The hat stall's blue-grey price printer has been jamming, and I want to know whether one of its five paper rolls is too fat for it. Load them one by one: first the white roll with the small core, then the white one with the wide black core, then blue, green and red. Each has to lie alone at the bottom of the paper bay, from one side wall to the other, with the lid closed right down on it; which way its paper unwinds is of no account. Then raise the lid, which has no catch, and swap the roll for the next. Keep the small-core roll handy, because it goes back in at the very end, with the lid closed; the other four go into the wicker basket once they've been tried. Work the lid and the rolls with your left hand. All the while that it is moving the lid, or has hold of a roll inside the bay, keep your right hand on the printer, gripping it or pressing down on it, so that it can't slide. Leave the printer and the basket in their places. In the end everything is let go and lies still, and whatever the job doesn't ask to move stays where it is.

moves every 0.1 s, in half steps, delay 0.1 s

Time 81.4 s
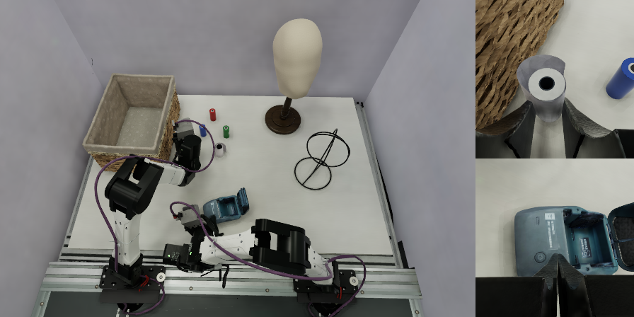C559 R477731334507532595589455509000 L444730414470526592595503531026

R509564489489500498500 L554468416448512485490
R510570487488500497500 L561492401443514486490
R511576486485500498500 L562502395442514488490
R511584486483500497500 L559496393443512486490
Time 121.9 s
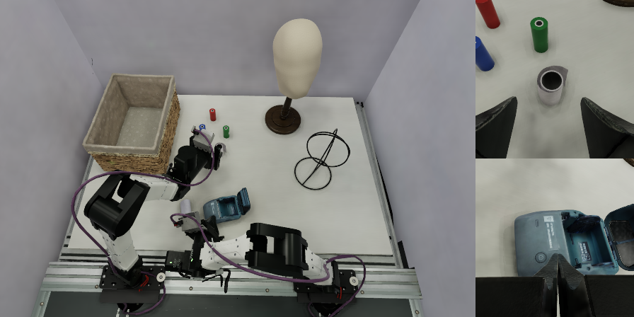C559 R477731334505521598589455505000 L476724396544525586589499454064

R509584485468500494500 L506502499512508496500
R511584486468500494500 L503504495509508496500
R511584486468500494500 L501510494506508499500
R511584486468500494500 L501516491503508499500
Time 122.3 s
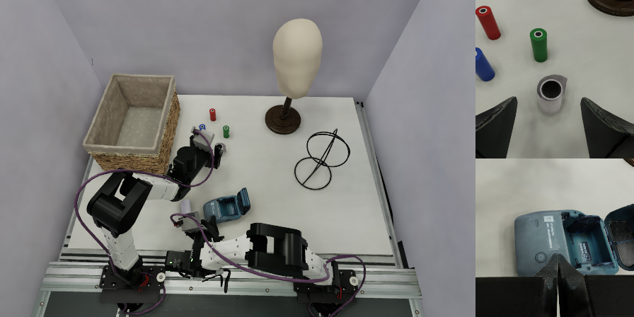C559 R477731334505521598589455505000 L477722397546520587588500453064

R511584486468500494500 L500518493501506498500
R511584486468500494500 L502510497
R511584486468500494500
R511584486467500496500 L503490502
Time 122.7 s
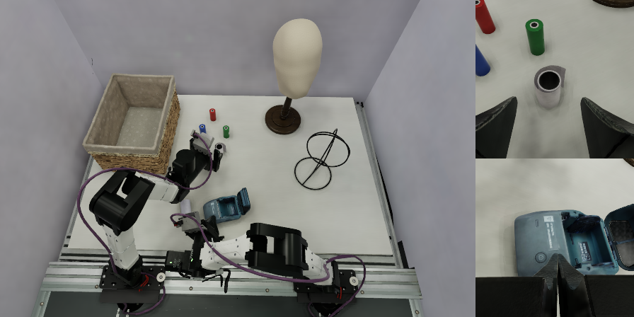C559 R477731334505521598589455505000 L477725396548520585587500451064

R511584486468500494500 L501490503
R511584486468500494500 L499496502
R509584485467500496500
R511584486468500494500
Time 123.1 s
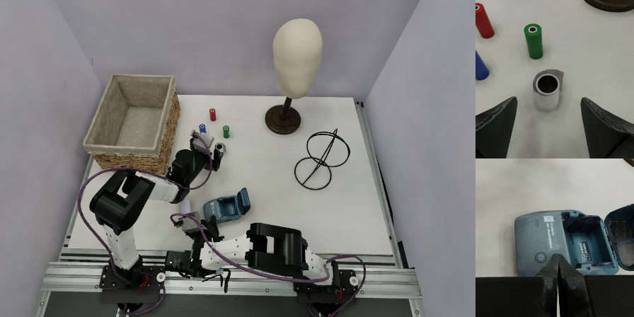C559 R477731334505521598589455505000 L477724396549519585587500450064

R509584485468500494500 L504524509
R509584485467500496500 L507546519
R511584486467500496500 L507550519
R511584486468500494500 L510548525
R509584485468500494500 L514518530507498497500
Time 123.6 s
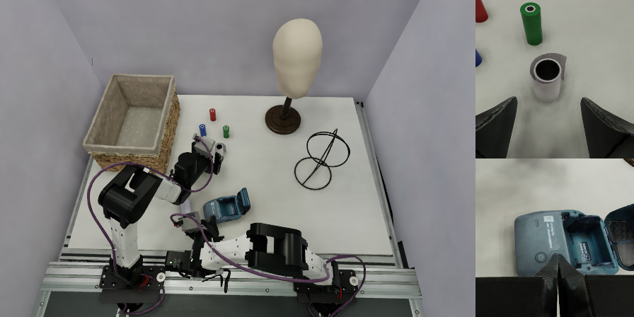C559 R477731334505521598589455505000 L477734396548523584587500450064

R511584483468500494500 L519500538510500495500
R511584486468500494500 L517498534509500496500
R511584486468500494500 L514498530508500495500
R511584486468500494500 L514496527507500497500
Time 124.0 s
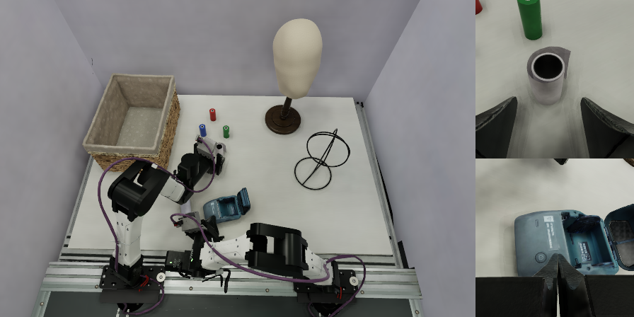C559 R477731334505521598589455505000 L478738400548522585587500451064

R511584486468500494500 L515496526507500497500
R511584486468500494500 L515498526507500497500
R511584486468500494500 L515498526507500497500
R511584486468500494500 L516500524
